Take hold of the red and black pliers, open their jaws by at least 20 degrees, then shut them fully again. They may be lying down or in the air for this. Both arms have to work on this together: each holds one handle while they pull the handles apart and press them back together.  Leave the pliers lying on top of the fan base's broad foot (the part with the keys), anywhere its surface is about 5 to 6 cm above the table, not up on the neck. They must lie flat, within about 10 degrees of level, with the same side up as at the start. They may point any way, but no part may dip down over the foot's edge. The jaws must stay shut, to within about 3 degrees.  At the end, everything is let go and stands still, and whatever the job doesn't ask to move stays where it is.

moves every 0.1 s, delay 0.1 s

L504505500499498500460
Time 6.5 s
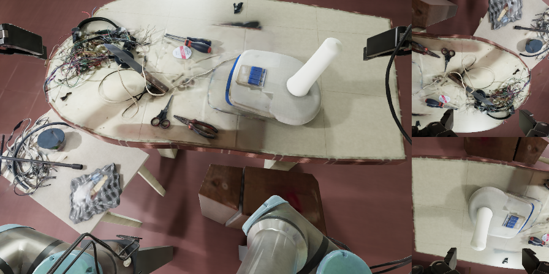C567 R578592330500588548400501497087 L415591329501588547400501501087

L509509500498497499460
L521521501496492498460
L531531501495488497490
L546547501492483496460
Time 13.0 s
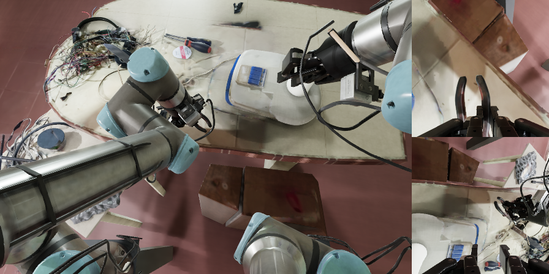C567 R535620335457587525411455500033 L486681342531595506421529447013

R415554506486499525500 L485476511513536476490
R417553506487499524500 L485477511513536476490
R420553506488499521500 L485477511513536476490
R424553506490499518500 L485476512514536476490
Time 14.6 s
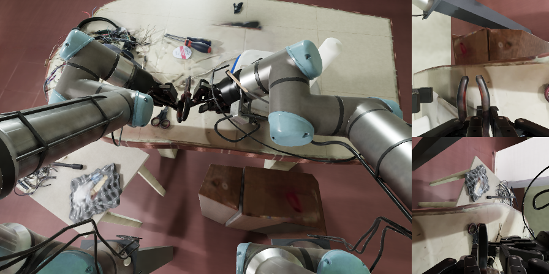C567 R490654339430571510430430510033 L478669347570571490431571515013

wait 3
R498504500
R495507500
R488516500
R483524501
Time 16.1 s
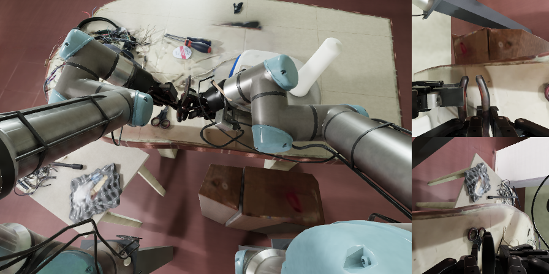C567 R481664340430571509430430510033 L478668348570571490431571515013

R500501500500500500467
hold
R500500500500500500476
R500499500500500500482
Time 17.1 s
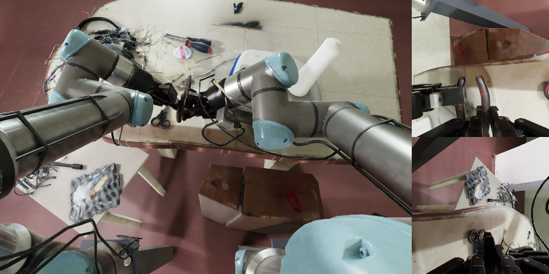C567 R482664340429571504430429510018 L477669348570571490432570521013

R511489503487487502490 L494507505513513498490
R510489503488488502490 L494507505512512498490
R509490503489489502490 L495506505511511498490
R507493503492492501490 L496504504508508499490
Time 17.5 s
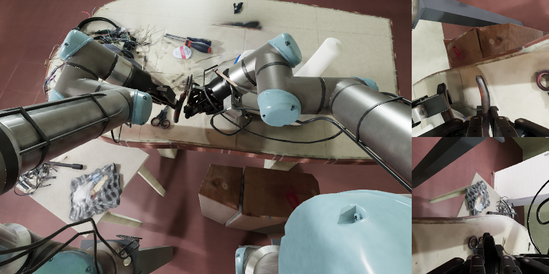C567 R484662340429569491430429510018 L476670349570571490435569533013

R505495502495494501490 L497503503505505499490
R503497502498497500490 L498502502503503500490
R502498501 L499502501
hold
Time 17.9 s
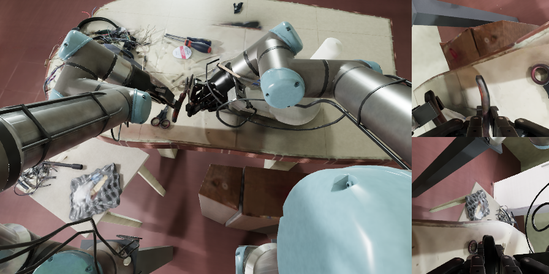C567 R485660340429568483430429510018 L475671350570571491438567541013

hold
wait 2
R498501500502502500490 L501499499497498500490
R496503499504504500490 L502498498495496501490
R493506498508508499490 L503496497492492501490
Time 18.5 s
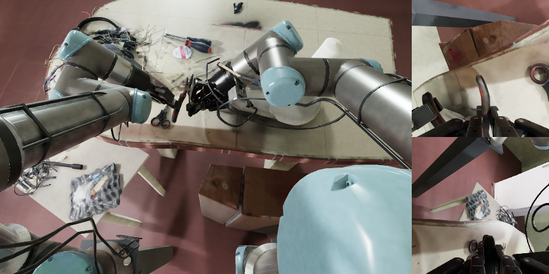C567 R486660341429569484430430509018 L475671350570571490438567540013

R491508497510511499490 L505494495489489501490
R489509497513513499490 L506492495488487502490
R488510497514514499490 L507492494486486502490
R489509498513513499490 L507492495487487502490
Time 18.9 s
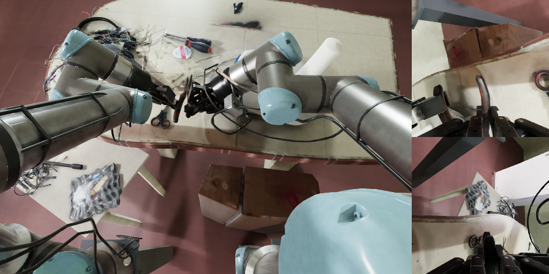C567 R484663340429570497430430509018 L476670349570571490433569528013

R490508498512512499490 L507492495488488501490
R493506498508509499490 L505494496491491501490
R495504498505506500490 L503496497494494500490
R497502499503503500490 L502497498497497500490
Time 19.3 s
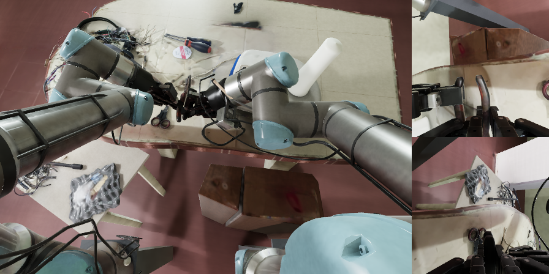C567 R482665340430571509430429509018 L477669348570571490430570515013

R498501499 L501498498
R498500499 L501498499
L501498499
L501498499
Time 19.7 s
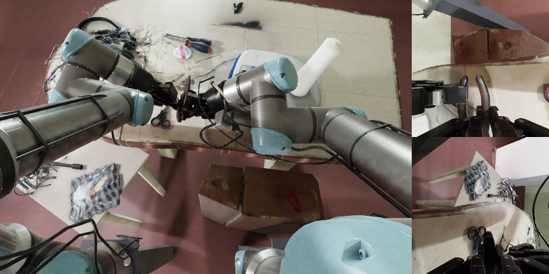C567 R481665340430571511430429509018 L477669348570571490430570513013

L501499499
L502499499
L502499499
L502499499
L502498499
L502498499
R500500499500500500515 L502498499
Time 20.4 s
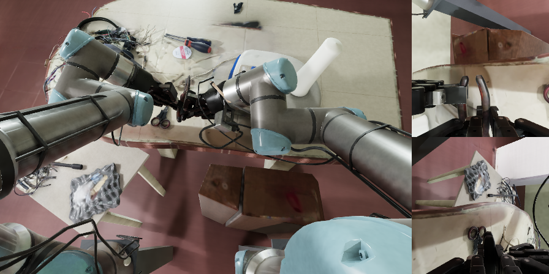C567 R481665340430571511430429509018 L477669348570571490430570513013

R500500499500500500515 L502498499
R501499499500500500515 L502498499
R501498499500500500515 L502499500
R510490498500500500514 L501499500
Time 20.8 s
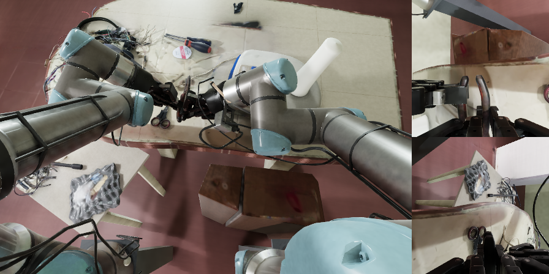C567 R481665340430571512430429509032 L478668347570571490430570513013

R518481497
R535467494500500499540
R550454492501500497540
R566444490503500492540 L504500502501503501490
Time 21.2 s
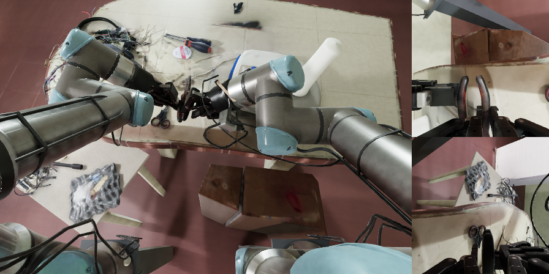C567 R487659339431571512430430509033 L478668347570571490430571514013

R578439488505500487540 L509499503502506501490
R587437486507501482540 L521499506505515503490
R593436484509501479530 L532499509508523505490
R596435483510501477517 L546498513512534508490
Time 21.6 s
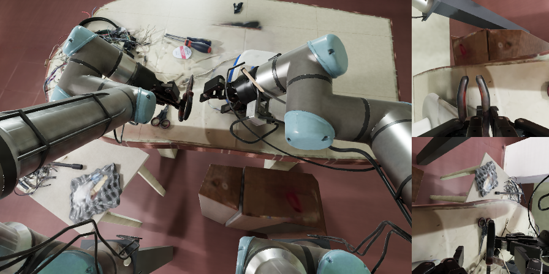C567 R505645337439578516422438506072 L481668349568572487431569520013

R598435482510501475515 L556498516515541510490
R599434482510501474509 L563498518516547511490
R599434482510501474500 L567497519517550511490
R599434482510501474500 L569497520518551512490
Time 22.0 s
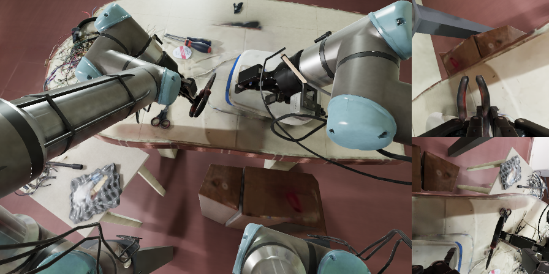C567 R529629334456587524411455502087 L494668353555580475438559551013

R599434482510501474500 L570497521518552512490
R599434482510501474500 L570497521518552512490
R600434482511501474500 L570497521518553512490
R597435483510501475500 L570497521518553512490
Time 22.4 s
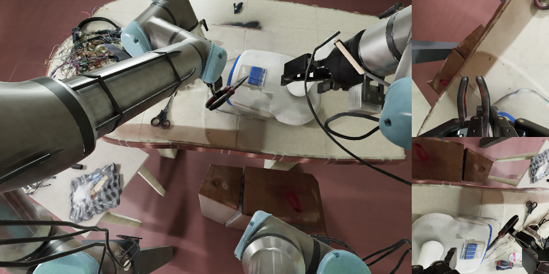C567 R553614330476591533403475500087 L510667358534588468462544581013

R595437483510501475500 L570496522518553512490
R579447485508501479500 L570497521518552512490
R564457488506500483500 L570497521517551512490
R542471491504500489500 L567502517515545511490
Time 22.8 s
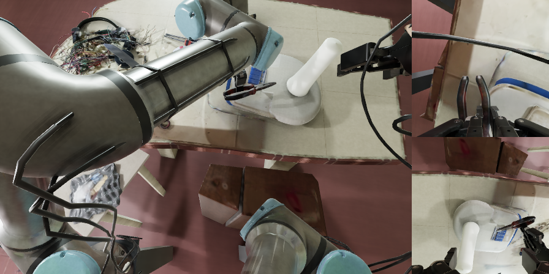C567 R572601327493591540400492500087 L525666363515595471493530595013

R525482494502500493500 L565506514513539509490
R513491496501500496500 L558512507510529507490
R506496498 L551517502507520505490
R503498498 L540517499504512503490
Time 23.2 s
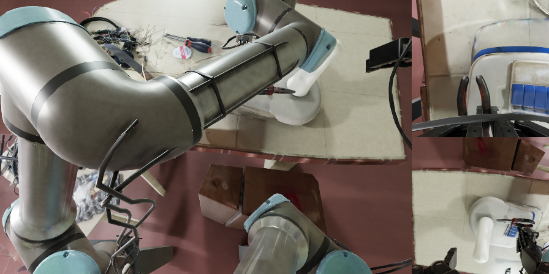C567 R580595326499591542400500500087 L540667366499598480523520595013

R501499499 L530516497503507502490
L519511497501503501490
L512507498
L507504499
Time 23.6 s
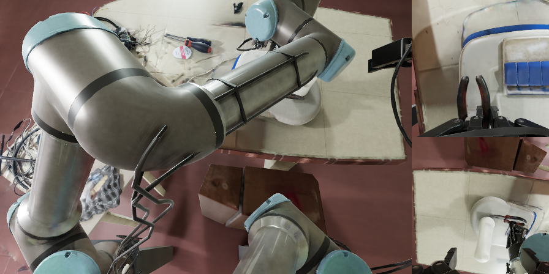C567 R581595325500591542400501500087 L549671366495598483530518594013

L504502500
L502501500
hold
hold
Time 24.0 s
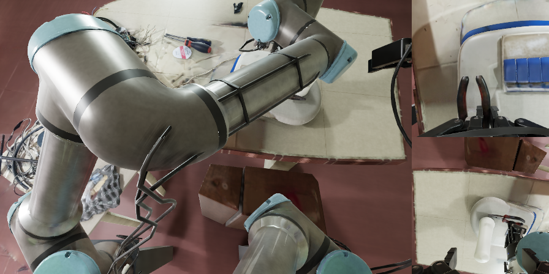C567 R581595325500591542400500500087 L550671366495598483530518594013

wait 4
L500504500502500499490
L500508500504500499490
L501516500507500498490
L501520501510499497490
L501521501509499498490
L501521501508499498490
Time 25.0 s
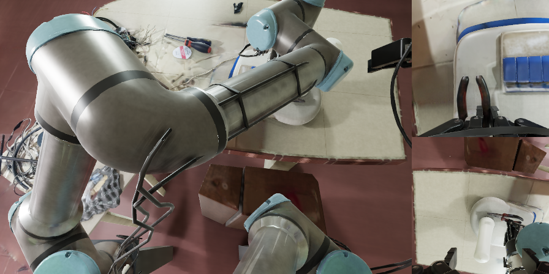C567 R581595325500591542400500500087 L550676366497599489530512595013

L500516500505500499490
L500512500503500499490
L500507500
L500503500
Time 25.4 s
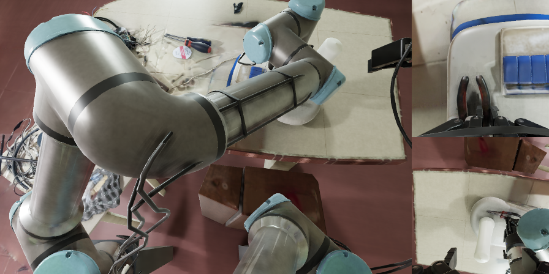C567 R581595325500591542400500500087 L550680366498600493530508595013

hold
hold
hold
hold
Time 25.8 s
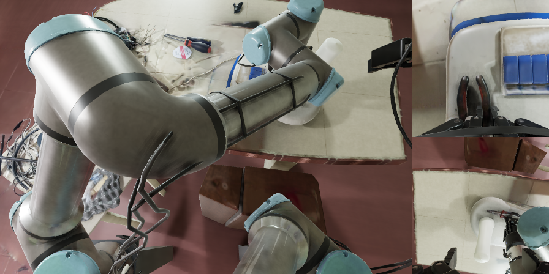C567 R581595325500591542400500500087 L550680366498600493530507595013

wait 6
L500500500500500500514
L500500500500500500506
L500500500500500500506
L500500500500500500506
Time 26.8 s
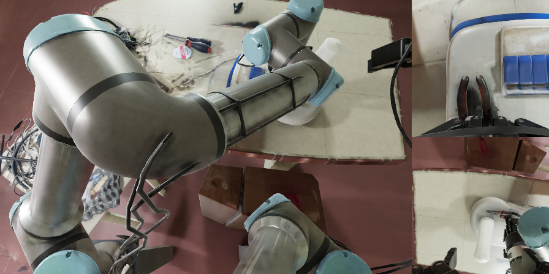C567 R581595325500591542400500500087 L550680366498600493530507595014

L500495500500500500505
L500490501
L500476501500500498500
L500464502499499496500
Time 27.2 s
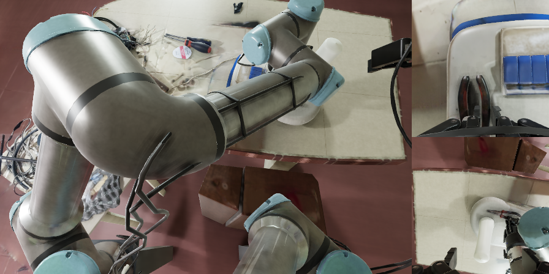C567 R581595325500591542400500500087 L550679366498600493530507595019

L499449502498498486540
L497438502497496477540
L496429501496495468540
L495425501495494462540
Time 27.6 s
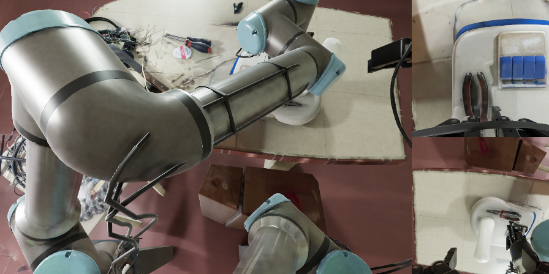C567 R581595325500591542400500500087 L550666366511599491529505596028

L495433500496495465540
L496443500496496470540
L497461500498497479531
L498476500499499487528
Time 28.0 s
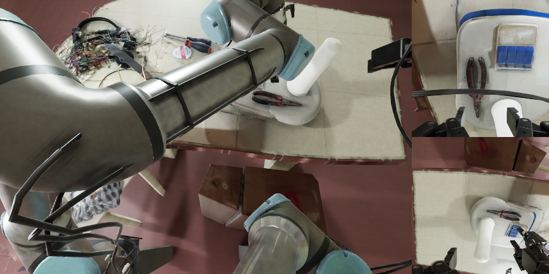C567 R581595325500591542400500500087 L549652367536593489526501597061

L498487500499499493523
L499494500500500497512
L499498500
hold
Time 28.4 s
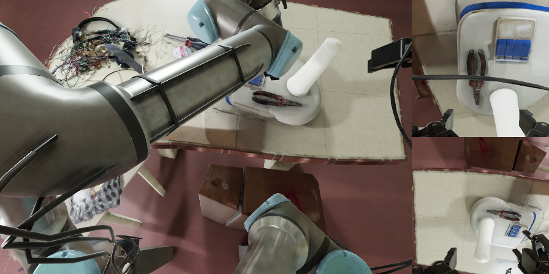C567 R581595325500591542400500500087 L549648366543589489525500597087

hold
hold
hold
hold
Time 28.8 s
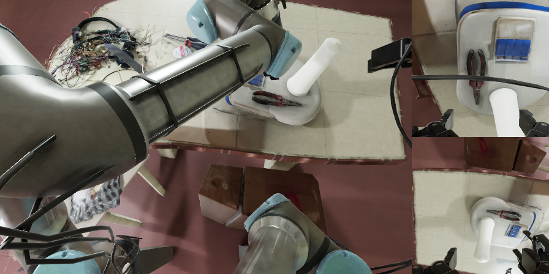C567 R581595325500591542400500500087 L549647366544589489525500597087

hold
hold
hold
hold
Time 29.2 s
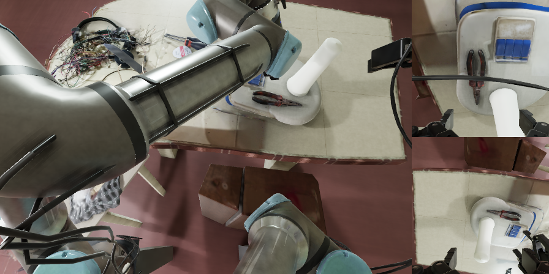C567 R581595325500591542400500500087 L549647367544589489525500597087

hold
hold
hold
hold
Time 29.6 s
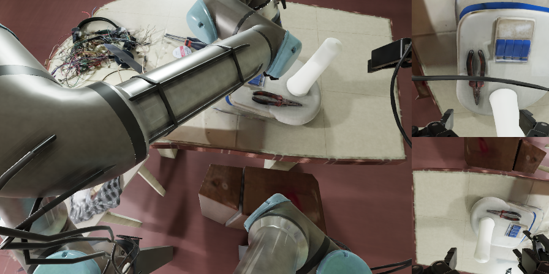C567 R581595325500591542400500500087 L549648367544589489525500597087

hold
hold
hold
hold
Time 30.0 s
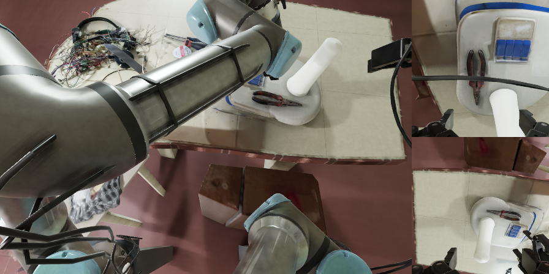C567 R581595325500591542400500500087 L549648366543589489525500597087

done
